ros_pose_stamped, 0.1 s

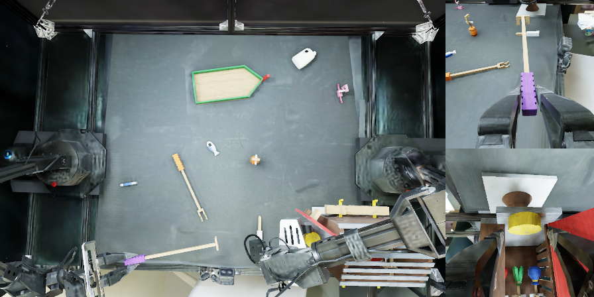R -187 -218 123, 7 -57 -82, 99 13 -1, 51. L -248 240 129, 20 -93 -30, -98 -21 -1, 16. Camera -6 -1 870, 7 2 -100, 2 -100 -2
right_pose: {position: {x: -0.1872, y: -0.2179, z: 0.1230}, orientation: {x: 0.628, y: 0.716, z: -0.202, w: 0.226}}
right_gripper: {position: 0.0509}
left_pose: {position: {x: -0.2476, y: 0.2402, z: 0.1289}, orientation: {x: 0.625, y: -0.511, z: 0.461, w: 0.368}}
left_gripper: {position: 0.0159}

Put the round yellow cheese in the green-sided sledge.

right_pose: {position: {x: -0.1864, y: -0.2224, z: 0.1163}, orientation: {x: 0.628, y: 0.717, z: -0.202, w: 0.226}}
right_gripper: {position: 0.0522}
left_pose: {position: {x: -0.2474, y: 0.2401, z: 0.1292}, orientation: {x: 0.625, y: -0.511, z: 0.461, w: 0.368}}
left_gripper: {position: 0.0000}
